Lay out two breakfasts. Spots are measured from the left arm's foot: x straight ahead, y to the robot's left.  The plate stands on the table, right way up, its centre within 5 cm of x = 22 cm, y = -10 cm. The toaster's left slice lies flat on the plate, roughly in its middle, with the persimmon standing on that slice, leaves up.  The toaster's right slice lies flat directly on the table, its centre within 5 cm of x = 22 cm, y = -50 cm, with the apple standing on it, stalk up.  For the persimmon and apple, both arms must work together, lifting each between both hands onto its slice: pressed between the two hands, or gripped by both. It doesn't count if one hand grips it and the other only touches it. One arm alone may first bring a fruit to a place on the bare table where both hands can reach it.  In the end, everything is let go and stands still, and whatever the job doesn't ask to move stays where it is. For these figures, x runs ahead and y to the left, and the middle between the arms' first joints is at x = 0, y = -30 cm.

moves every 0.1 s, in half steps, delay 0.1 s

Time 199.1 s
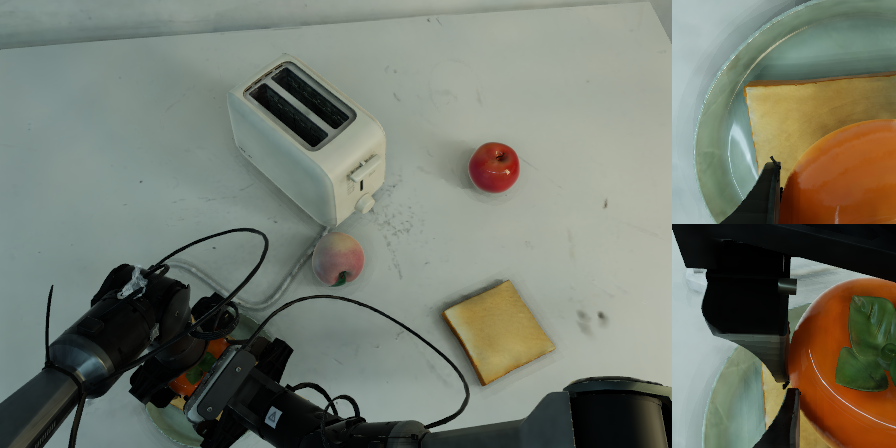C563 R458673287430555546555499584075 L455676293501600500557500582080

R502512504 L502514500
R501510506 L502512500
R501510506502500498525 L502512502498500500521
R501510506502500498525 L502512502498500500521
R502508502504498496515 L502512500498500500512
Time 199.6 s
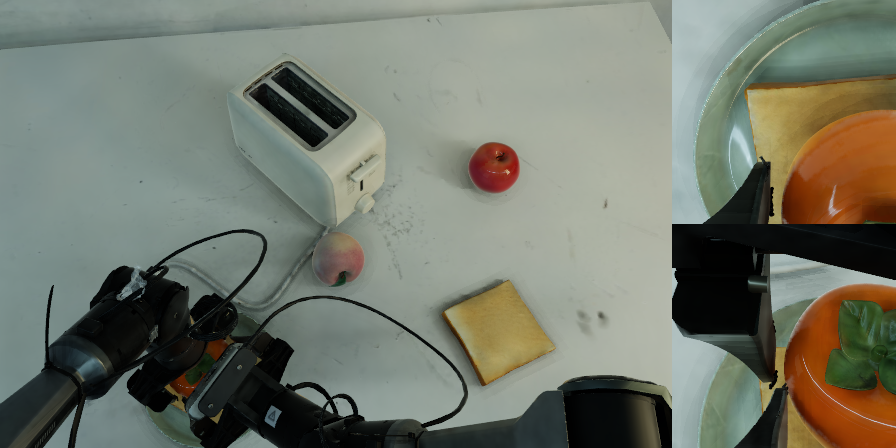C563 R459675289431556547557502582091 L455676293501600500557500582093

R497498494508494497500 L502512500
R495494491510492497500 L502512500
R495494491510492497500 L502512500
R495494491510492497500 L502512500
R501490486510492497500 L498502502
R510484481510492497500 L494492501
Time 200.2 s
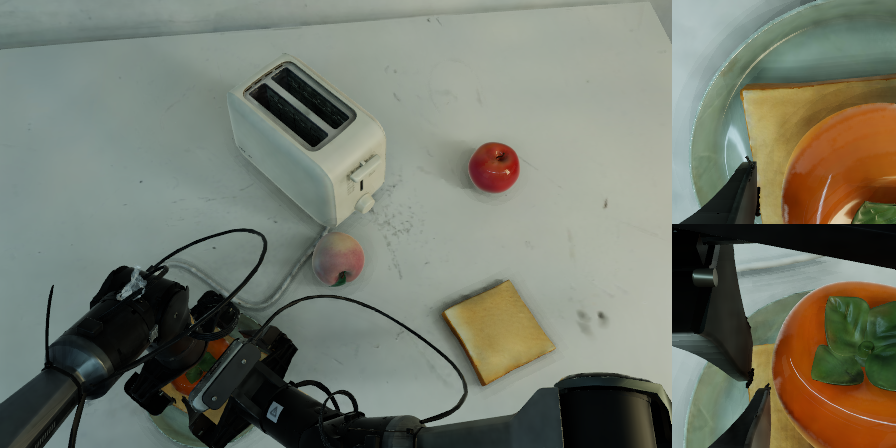C563 R459676289432557547559502581099 L455676294501600501557499582099

R524476474508492497500 L490474503
R529462469508494499500 L487462505
R529458469510494501500 L486458501
R516466479510494501500 L490472497
R514470483510494501500 L490476495
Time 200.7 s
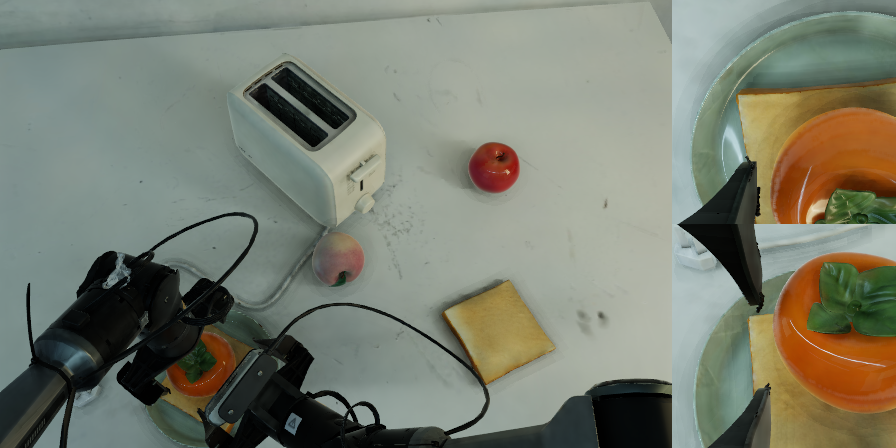C563 R465674285433558546558501582099 L454671296502600501556498583099

R512472483508496501500 L490478495
R514472481508496501500 L490476497
R512472483510496501500 L492478497
R509474485510494501500 L492480497
R509474487510494501500 L492480495
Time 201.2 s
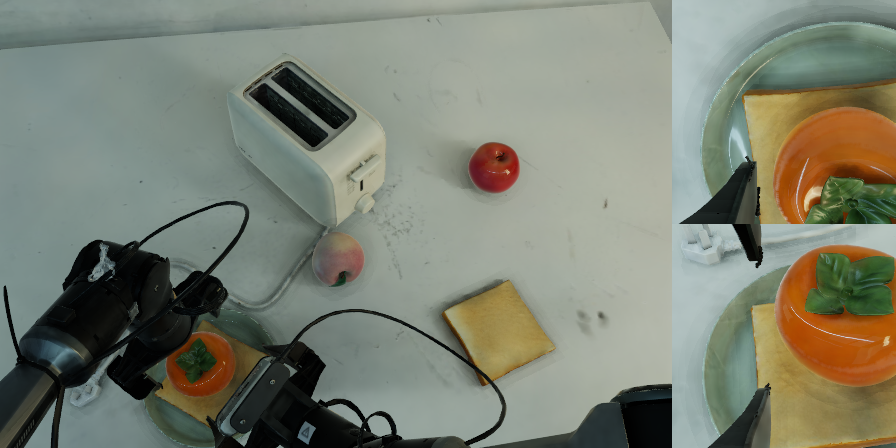C563 R468672283433558547558501582099 L453667297501600501556498583099

R509474485508494501500 L492482495
R507476487508496501500 L494484495
R503478490508496501500 L494490495
R499480494510494501500 L497494494
R497482494510494501500 L497496494
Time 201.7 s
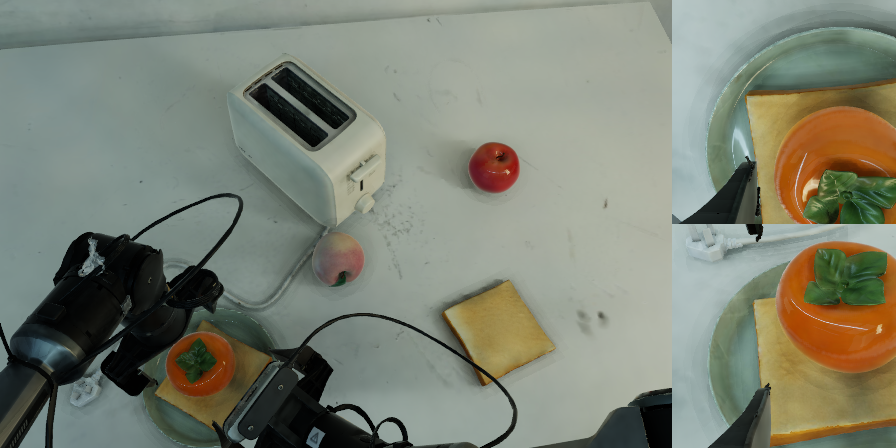C563 R470671282433558547558502581099 L452664297501600501556499583099

R497482494510494501500 L497496494
R497482494510494501500 L497496494
R495482493510494501500 L499496494
R495480493510494501500 L499496494
R495480493510494501500 L498498496
R494482495510494501500 L498498496
R494482495508494503500 L498498496
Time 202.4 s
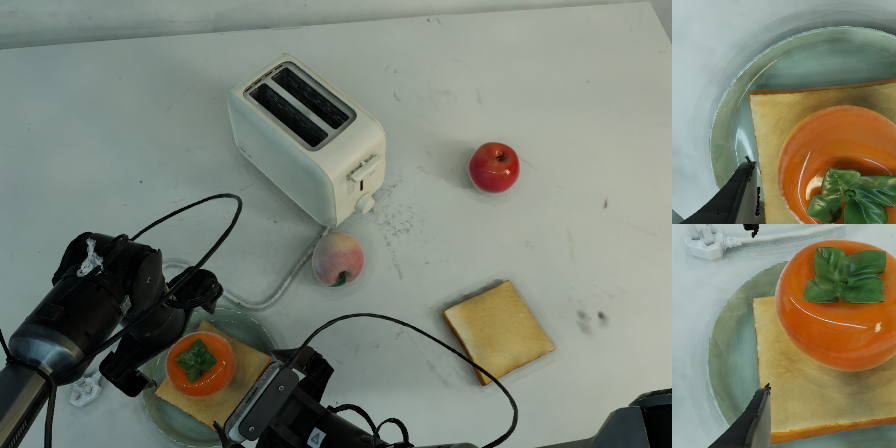C563 R471671282433558547558501582099 L452664297501600500556499583099

R495480493508494503500 L498498496
R494482495508494501500 L498498496
R494482495510494501500
R494482495510494501500
R496482496508494501500
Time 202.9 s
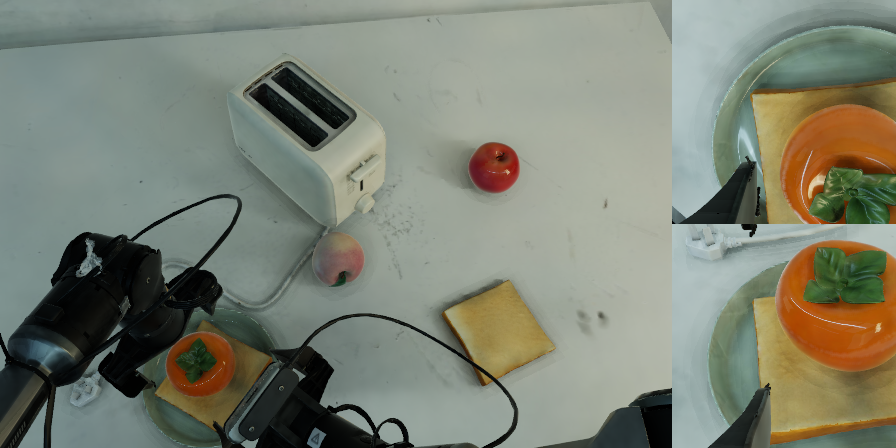C563 R471671282433558547558501582099 L452664297501600500556499583099

R496482496508494501500
R494482495508494501500
R494482495508494501500
R495482493508494501500
R505478514506494503500
R513472533501494506500
R525468555497494506500
R532466563495494506500
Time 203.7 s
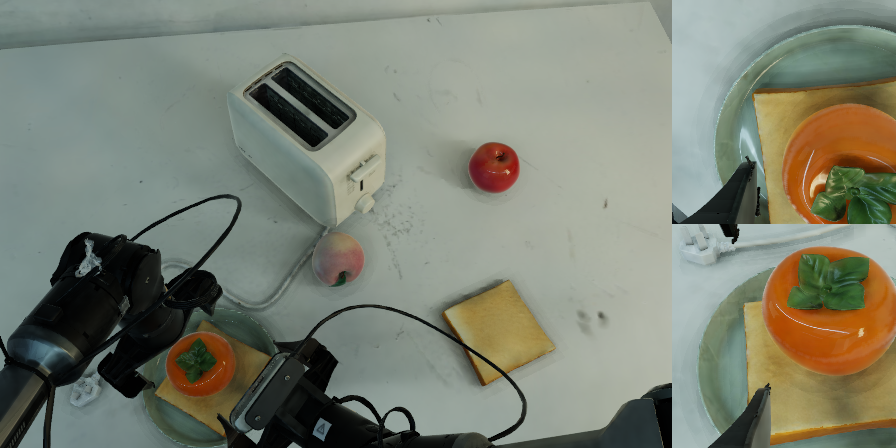C563 R472669285432558546558503582099 L452664296501600500557500583099

R536466566496494504500
R524472542500494504500
R526472541498494502500
R534472547496496502500
R541468556496498500500
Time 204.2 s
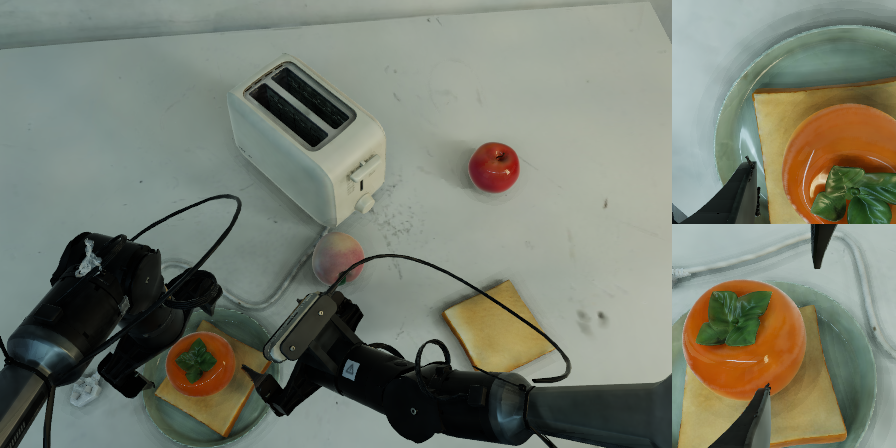C563 R480665299431560542559512580099 L452664296501600500556500583099

R530474541
R530474541500498498500
R536472548498500498500
R543468560496500498500
R528466545
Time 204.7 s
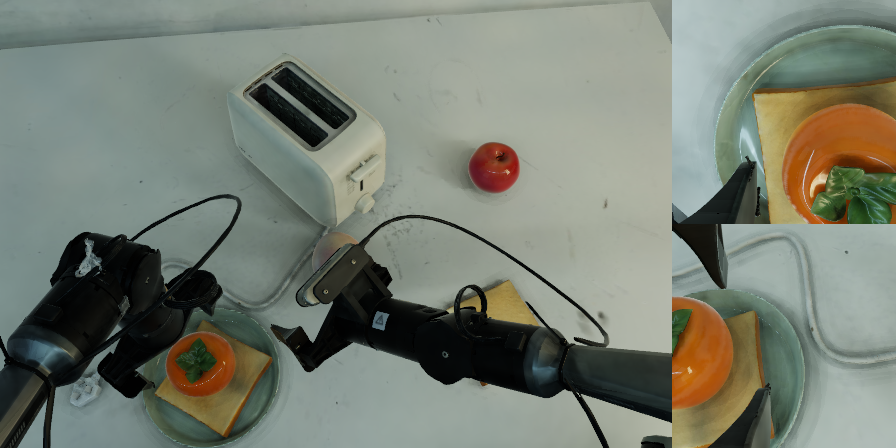C563 R489664309434564540563517576099 L452664296501600500556500583099

R526464547500498500500
R531464551498502498500
R540462564496504498500
R528466547
R530470547501500494500
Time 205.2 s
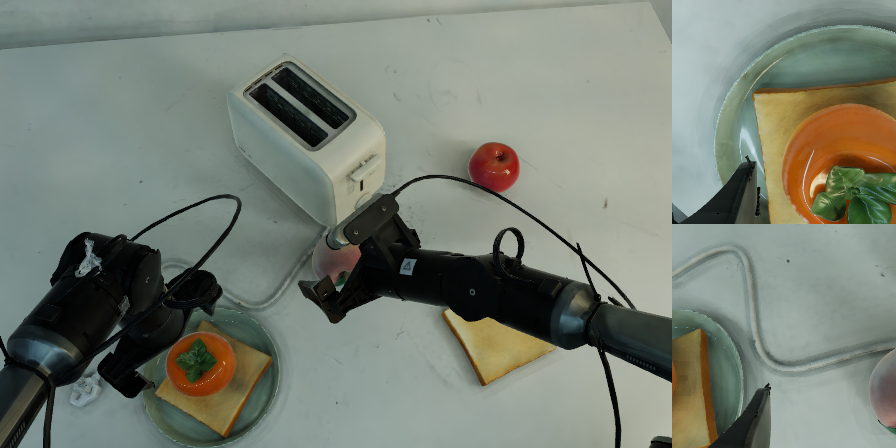C563 R497661320438568539568522570099 L452664296501600500556500583099

R535472551499504492500
R546472563495506491500
R534478547499504492500
R536486546497502490500
R541492552495504487500
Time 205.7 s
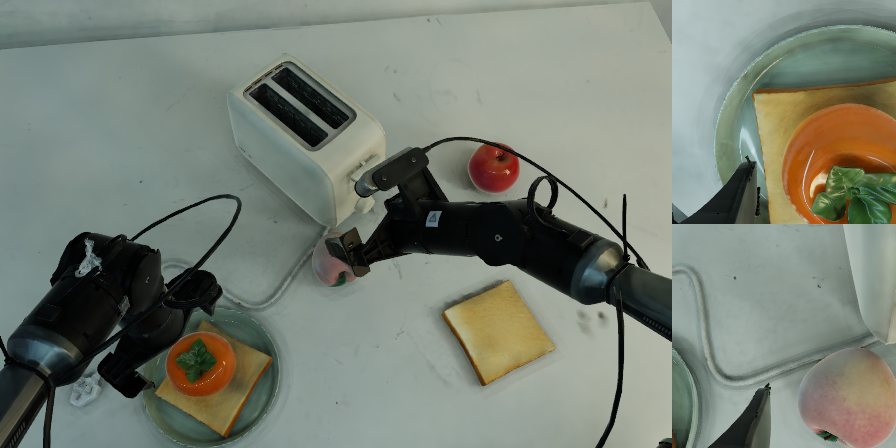C563 R506657331443573538573524563099 L452664296501600500556500583099

R553492561491508485500
R538492546497504488500
R542496542495504487500
R550498547493506485500
R561500556492510483500
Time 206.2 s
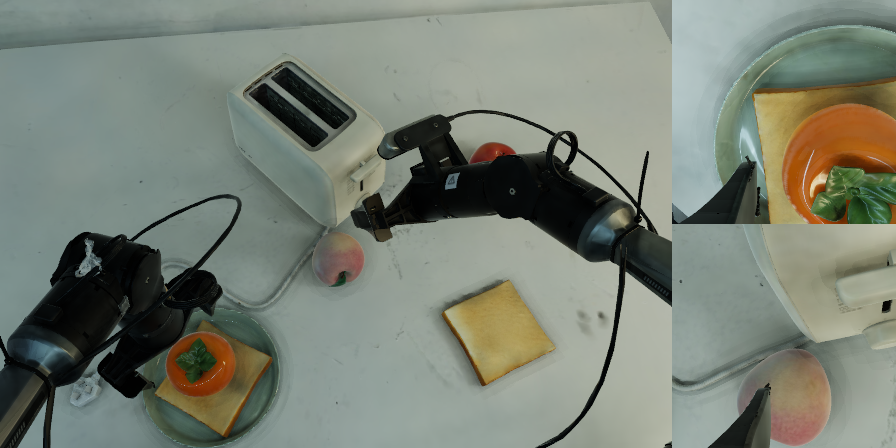C563 R516657340451580536580524555099 L452664296501600500556500583099

R542498542497506486500
R547500538495506486500
R554502541494508483500
R568502548492512481500
R576504549492516479500
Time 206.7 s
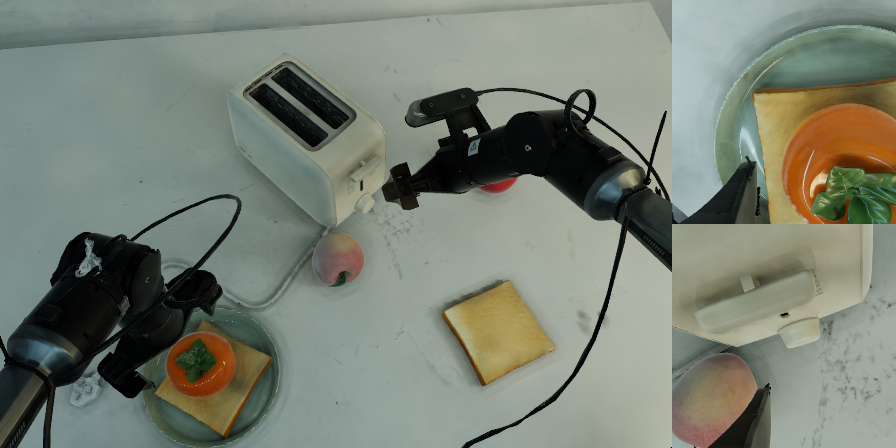C563 R527659349462587532587521544099 L452664296501600500556500583099

R578506545492518479500
R574506543492516479500
R575504539492518479500
R575502537494518479500
R569500533496516480500
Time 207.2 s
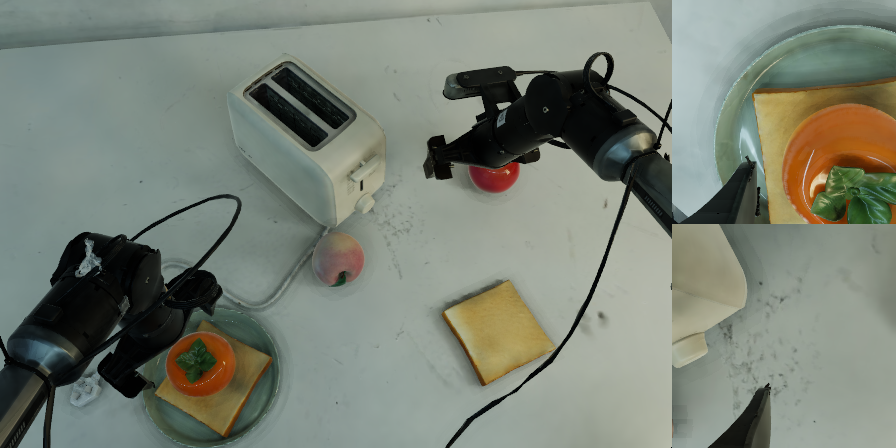C563 R544662357479593528595514527099 L452664296501600500556500583099

R548498525497508486500
R540494520499506486500
R535492517501506488500
R533492517503506488500
R531492517503504490500
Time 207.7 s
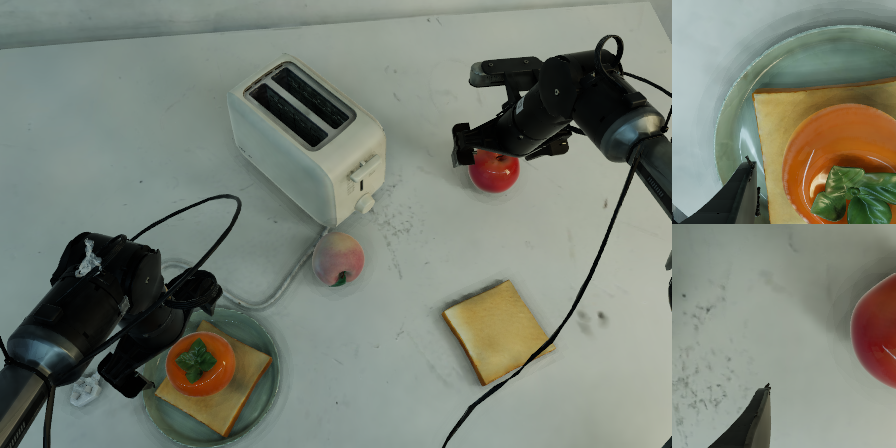C563 R554663361490596526599506516099 L452664296501600500556500583099

R525492514503502490500
R521490514503500492500
R519492512503500492500
R517492514503500492500
R517492514503500492500
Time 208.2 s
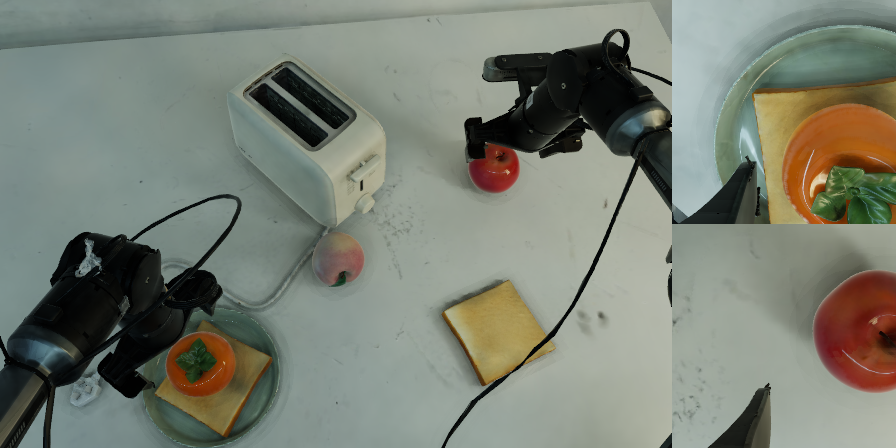C563 R559663362494597525599503510099 L452664296501600500556500583099

R513490511505498492500
R507490509505496494500
R503490508505494494500
R501490508504494496500
R501490508504494496500
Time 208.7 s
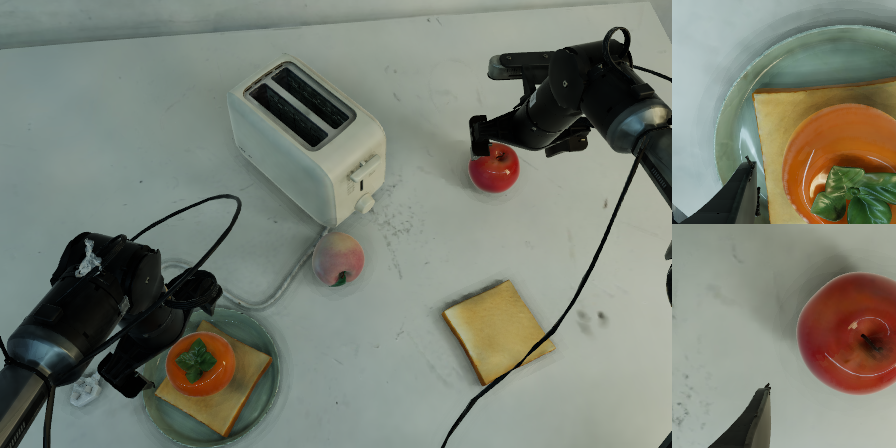C563 R561663363497597525600502507099 L452664296501600500556500583099

R501490508504494496500
R499490508504492496500
R499490508504492496500
R499494506504494496500
R500494504502494496500
R500496504502494496500
R500496504502494496500
R499496506504494496500
R499496506504494496500
R497496506502494496500
R498496504502494498500
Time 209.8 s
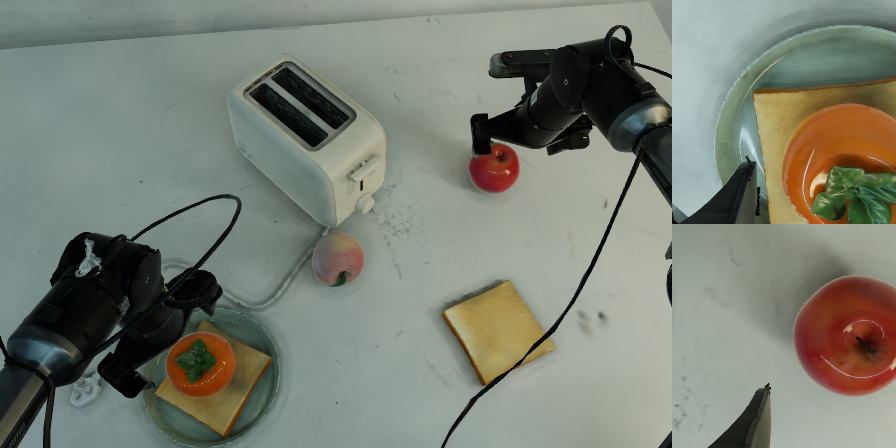C563 R561663363497597525600501507099 L452664296501600500556500583099

R498496504504494498500
R498494504504494498500
R498494504502494498500
R495510508502494498500
R495524512504494498500
R492548519504494498500
R492562521504494498500
R492556519504494498500
R492546517504494498500
R492538517504494498500
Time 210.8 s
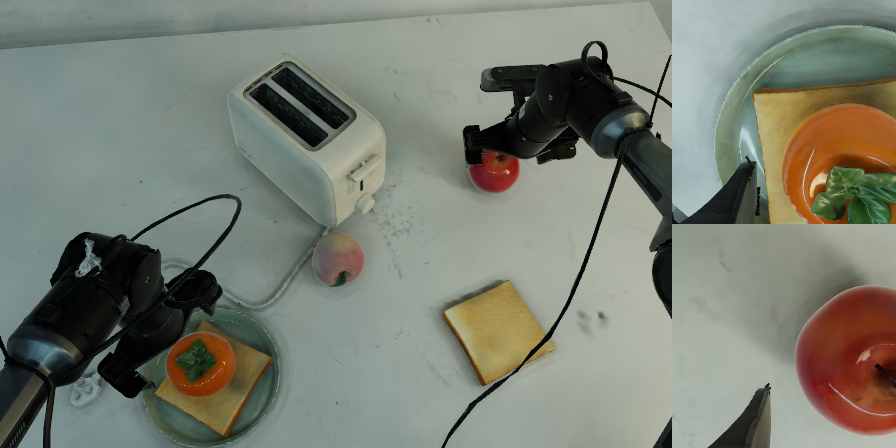C563 R561673366497597525600501507099 L452664296501600500556500583099

R494532518504494498500
R495528514504494498500
R495524512504494498500
R495516510504494498500
R495514510504494498500
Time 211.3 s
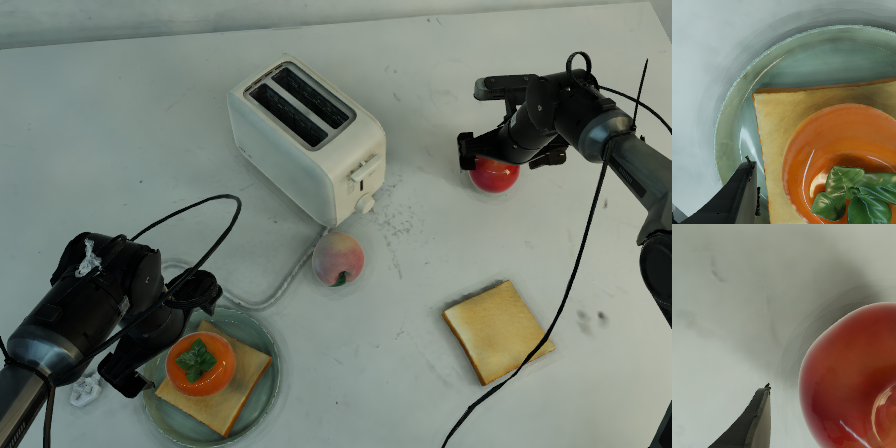C563 R561679368497597525600501508099 L452664296501600500556500583099

R497514510502494496500
R497516510502494496500
R497516510504494498500
R495508510504494498495
R495502508504494498495
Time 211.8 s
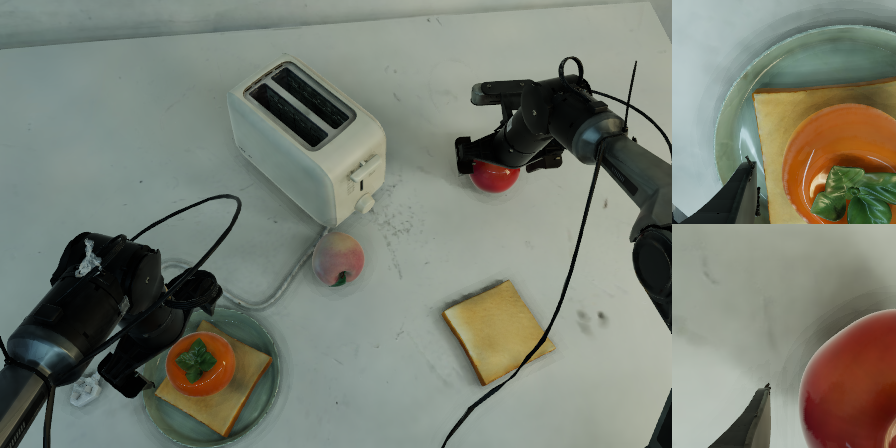C563 R561682368497597525600501508098 L452664296501600500556500583099

R495500506504496498490
R495498506504496498490
R495500506504494498490
R495500506504494498490
R495498506504494498490
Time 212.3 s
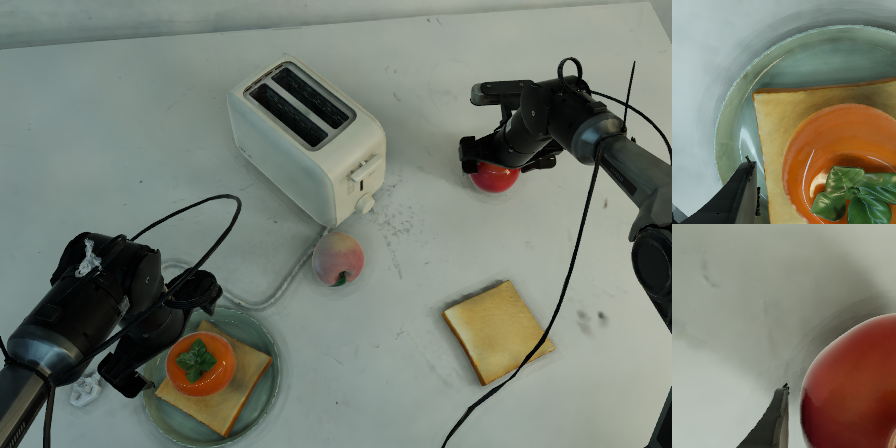C563 R561683369497597525600501507082 L452664296501600500556500583099

R496498504504494498490
R498500504504494498490
R498500504504494498490
R496500504502494498490
R496498504502494498495
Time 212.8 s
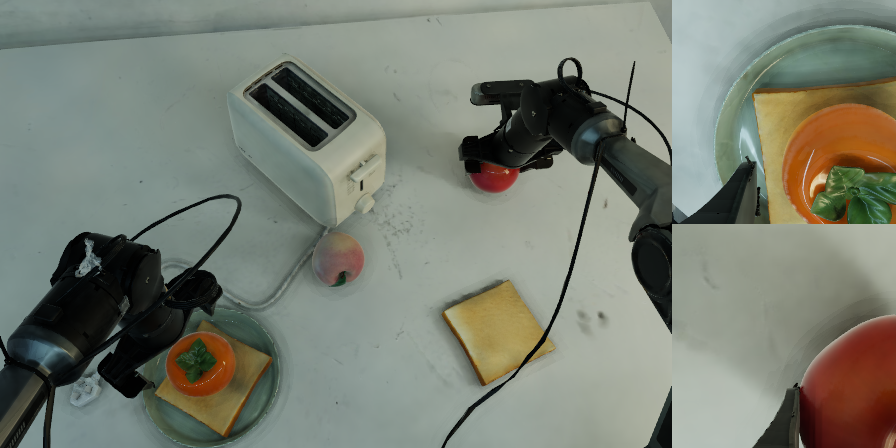C563 R561683369497597526600501507075 L452664296501600500556500583099

R496498504502494498495
R498498504502494498495
R498500504502494498505
R496498504504494498500
R496498504504494498500
R498500504502494498500
R496500504502494498500
R496498504502494498500
R498498504504494498500
R498498504504494498500
R496500504502494498500
R496500504502494498500
R498498504502494498500
R498498504502494498500
R496486504502494498500 L515496491504506496500
R496472504502494498500 L530490481507512493500
R483452486502500498500 L550488462513520485500
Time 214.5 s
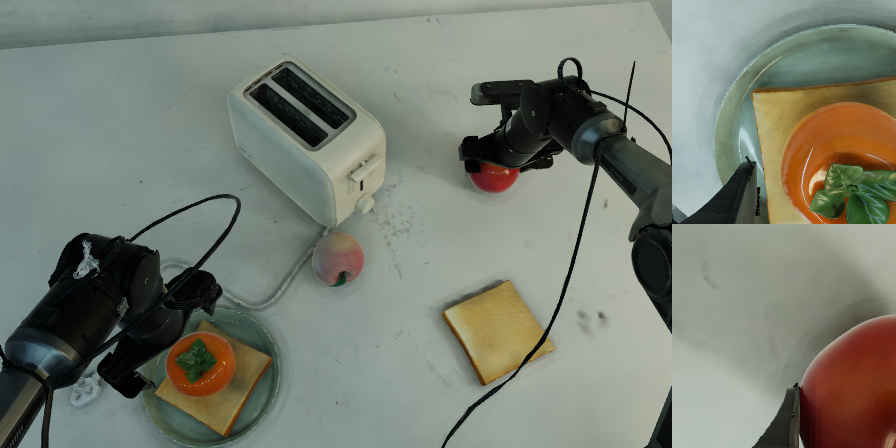C563 R561682369497597525600501507076 L453663296502600501557498582099

R470434473504504498500 L563490450516528481500
R474442477504504498500 L550496460513522485500
R461458462504506498500 L541500472511520487500
R455476448502510498500 L536504475513522487500
R450480435502514498500 L537506473513524485500
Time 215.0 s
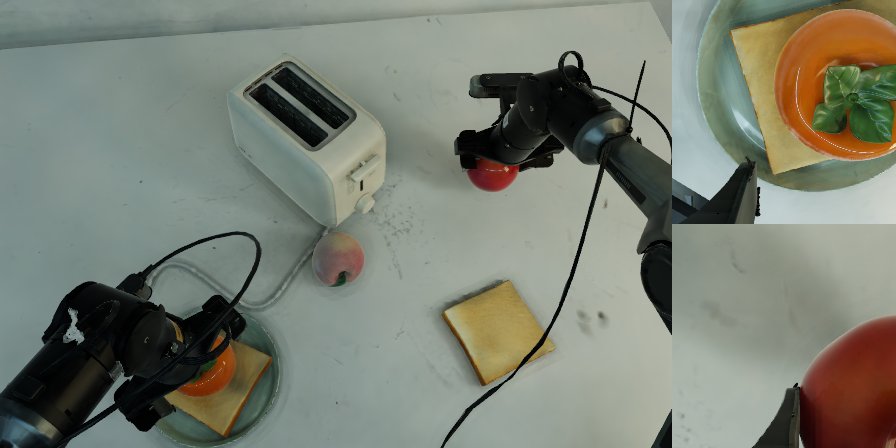C563 R557675364499597525600501501076 L462660288512599508568486572099

R444484433504514498500 L536508475516524483500
R444486433504514500500 L536508479516526483500
R444488435504514500500 L536508481515526485500
R444488435506516501500 L536510483517526486500
R444490433506516501500 L536510485517524486500
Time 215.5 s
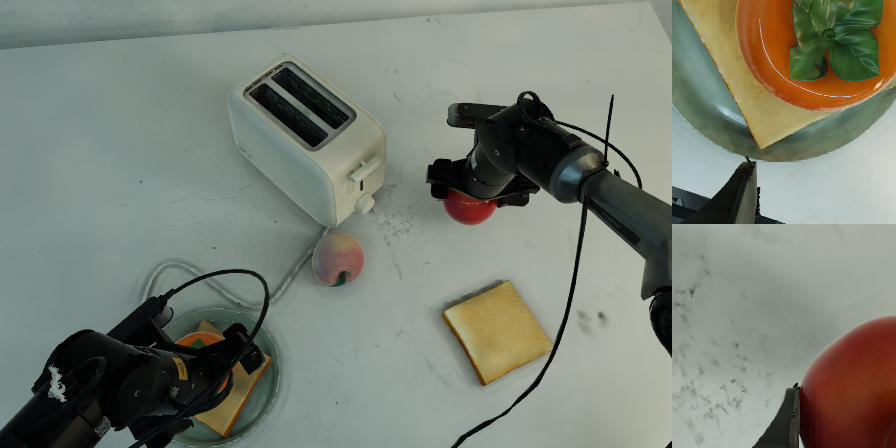C563 R547674349503597523599500487076 L469660282524596515576472558099

R448490433506514501500 L533512487517524486500
R448490431504514500500 L535510491519524486500
R448492429504514500500 L535510493519524486500
R450492429502516498500 L535510493519524486500
R455494425502516498500 L537510495521524486500
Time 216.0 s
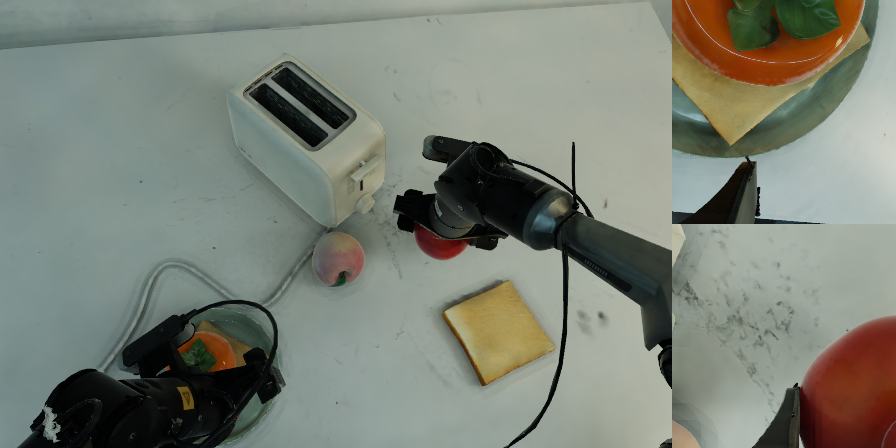C563 R536673335506597524596501473076 L475662279536591521581459541099

R455494425502516498500 L537510495521524486500
R457494426502514498500 L536510497521522488500
R457494424502514498500 L536510499523522488500
R459494422502514498500 L536510499523522488500
R461496424502516498500 L536508501523522488500
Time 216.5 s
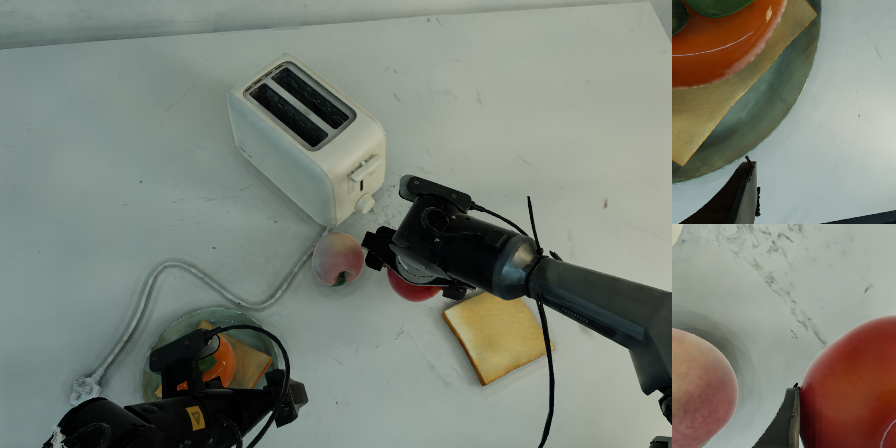C563 R526673320510597523592500460076 L482664277547585525582448521099

R459500424502516500500 L536506501525522488500
R459502424502516500500 L536508503527520490500
R459506426500514498500 L534510503527518492500
R464520430500512498500 L538512506531520495500
R466532437500510498500 L541514508537522495500
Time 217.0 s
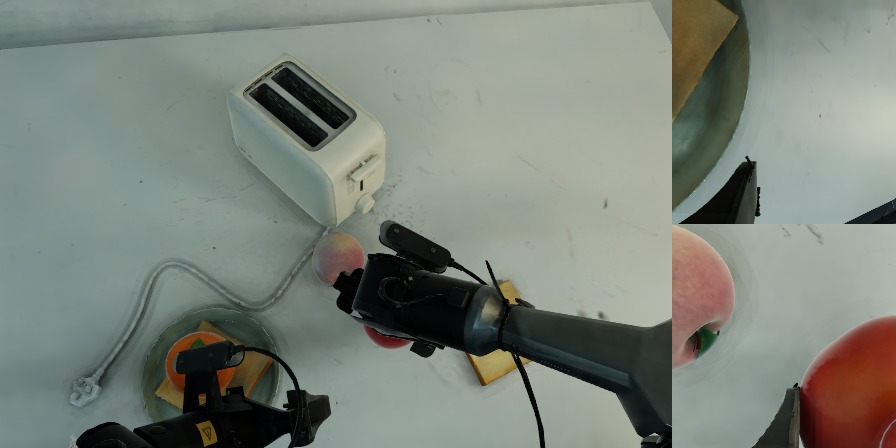C563 R518674304512597522585501447076 L489664276558575531580440499099

R476544454502506498500 L539518510540522500500
R485556468502502498500 L537520511544520504500
R492542483 L531520513543518510500
R495522493 L527520513545514516500
R496506498502494500500 L519518516544510522500
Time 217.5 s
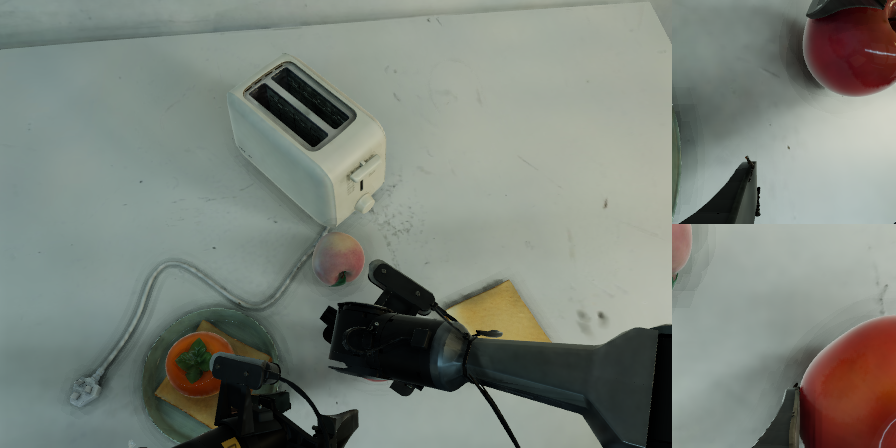C563 R514682296515597520581500441076 L498667275564566540577444470099

R496502498502492498500 L510518517544508526500
R496502498502492498500 L506516517544508528500
R496502498502492498500 L508510517544508528500
R498502498502492498500 L512504519541508530500
R498502498502492498500 L514498519540506528500
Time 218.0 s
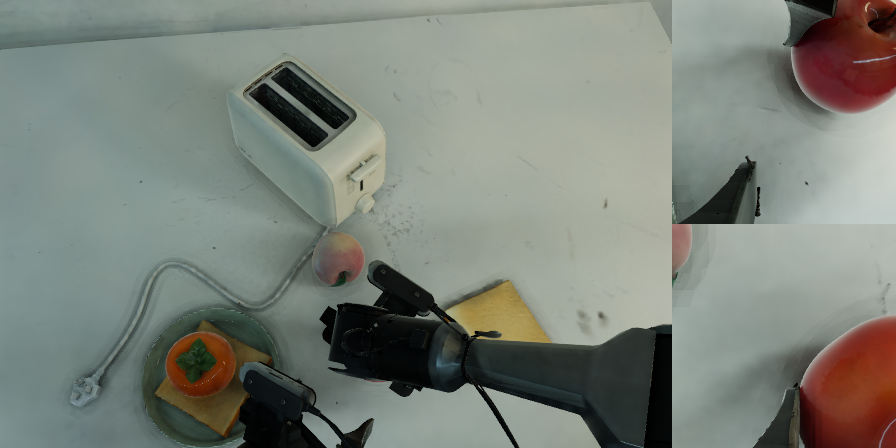C563 R514682296515597521581500441076 L502671276556564553582469451099

R496502498502492498500 L511496515530504519500
R496502498500492498500 L507494515523502516500
R496502498500492498500 L509492513521502514500
R498502498502492498500 L511492513521502516500
R498502498502494500500 L511492515521502516500
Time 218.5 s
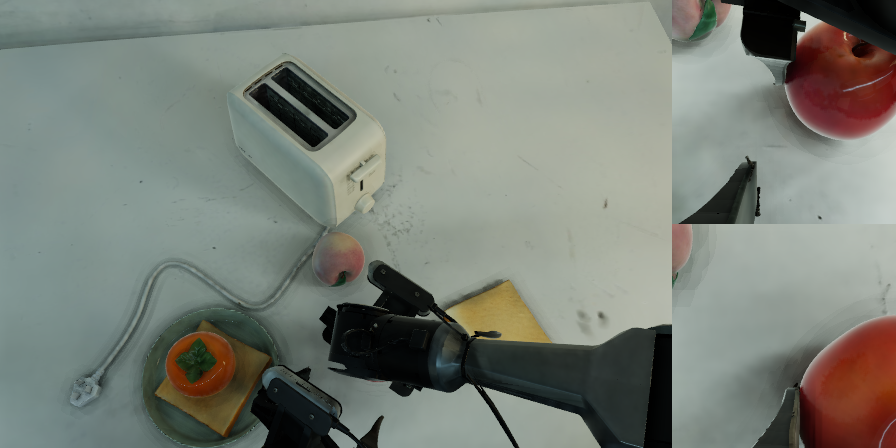C563 R514682297515597521581500441076 L505670277550561561582488444099

R496502498500494498500 L509492513517502514500
R496502498500492498500 L503496510513500509500
R496502498502492498500 L499498506508500505500
R496502498502494498500 L497500506506498503500
R496502498500494500500 L498500504
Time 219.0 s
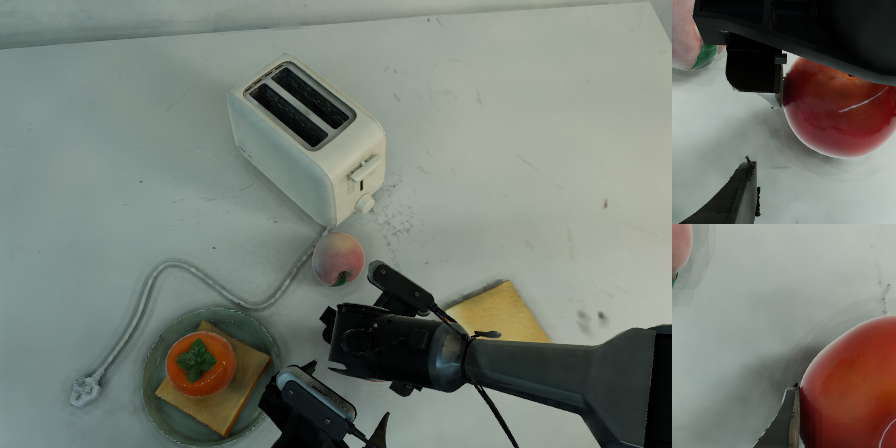C563 R514682297515597521581500441076 L506670279548559565582497442099

R498502498500492498500 L498500504
R498502498500492498500 L498500504
R496502498502492498500 L498502504
R496502498502492498500 L500502504
R496502498500494498500 L500500504
R496502498500492498500 L498500504
R498502498500492498500 L500500504
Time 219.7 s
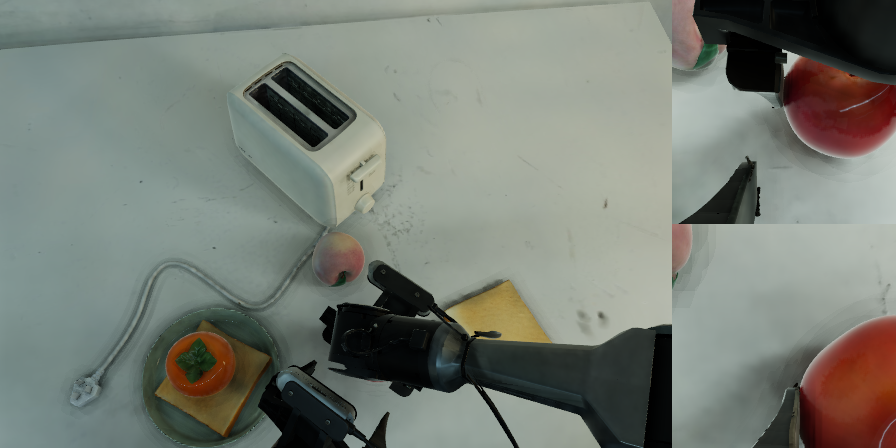C563 R514682297515597521581500441076 L506670279548559565582498442099

R498502498502492498500 L500500504
R496502498502492498500 L498500504
R496502498500494500525 L500500504
R498502498500492498525 L498500504
R498502498502492498515 L498500504
R496502496500492498500 L500500504
R496502498500494498500 L498500504
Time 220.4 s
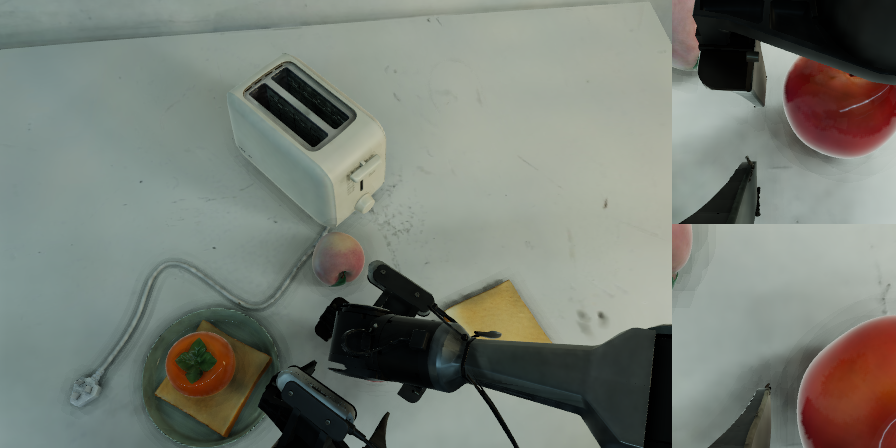C563 R514682297515597521581500441099 L506670279548559565582497442099

R496502498502492498500 L498500504
R498502498502492500500 L498500504
R496500498500492500500 L498500504
R496500498500492500500 L498500504
R500500500498494502500 L503504512
R500500502493492505500 L510508519
R503500506485492513500 L521514532
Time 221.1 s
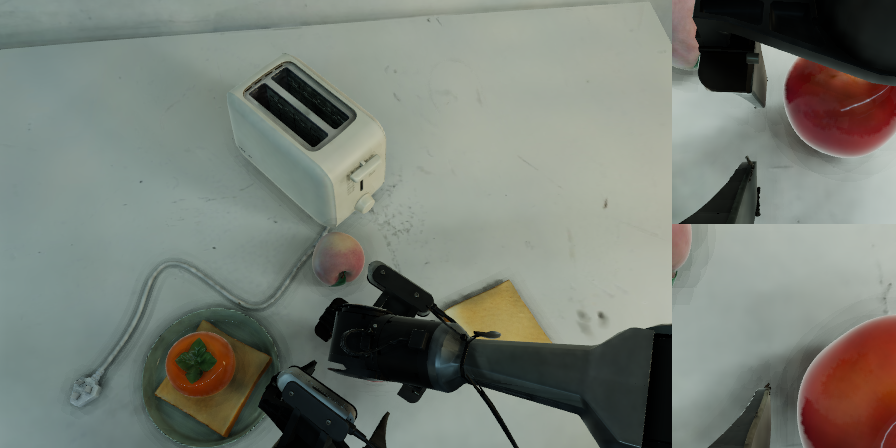C563 R514683297514597520581500441099 L507670279547559565582498443099

R507500511478492516500 L529516539
R505498509483492514500 L525514528
R503498506483492514500 L524516522
R503498506483492514500 L520518520
R503496508482492516500 L518518520
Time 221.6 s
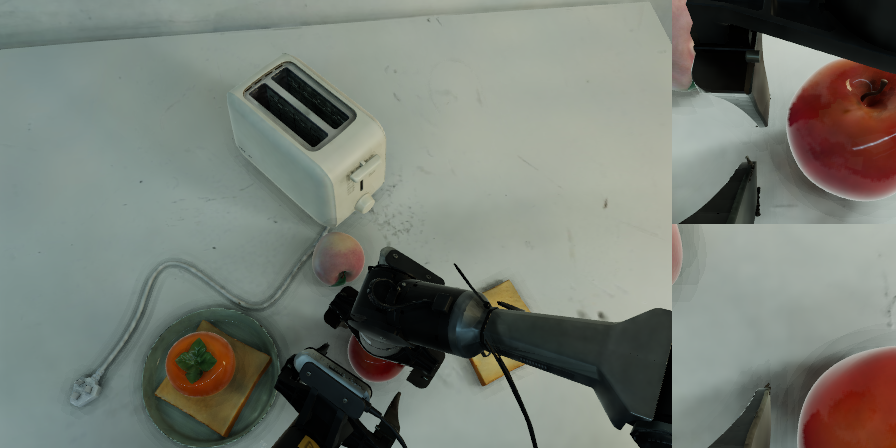C563 R516684299506600508581499441099 L511673285546558567583499443099

R502496504487492513500 L513514513
R498496500493492507500 L513512511
R496496498500494504500 L511512511
R496496498502494504500 L513512511
R496496498502494502500 L511510509
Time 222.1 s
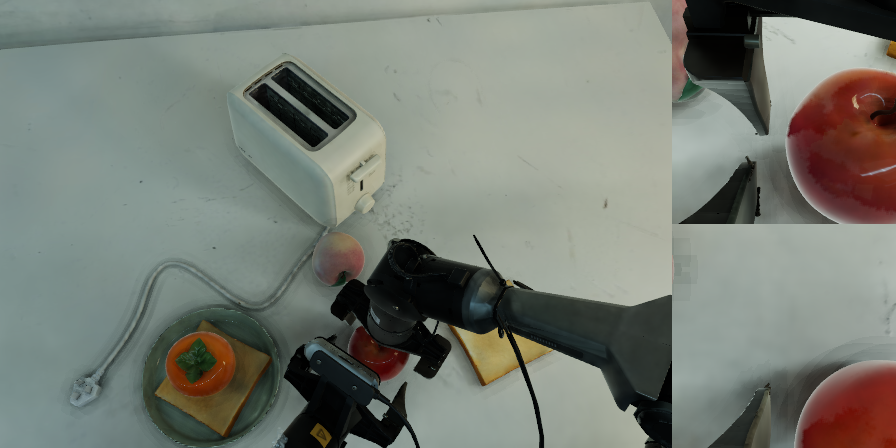C563 R517684299502600500581498442099 L513675289547558567582499443099

R496496498502494502500 L511512509
R496496498 L511512511
R496496498502494502500 L507510507
R496496498502494502495 L506506503500502500495
R496496498502494502495 L504506500500502500495
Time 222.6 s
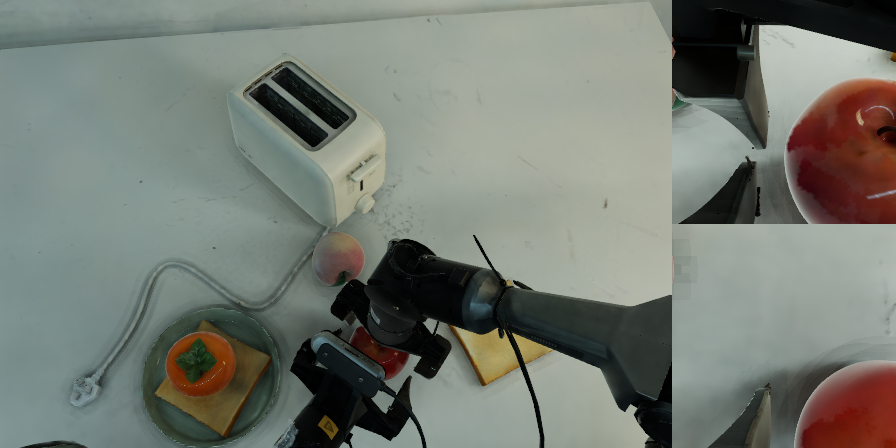C563 R517684299502600500581499442098 L514676291547558567582499443098

R496496498502494504492 L502506500500502500492
R496496498502494504492 L502504500500502500492
R496496498502496502492 L500504500500502500492
R496496498500496502492 L500504500500502502492
R496496498500496502492 L500504500500500502492
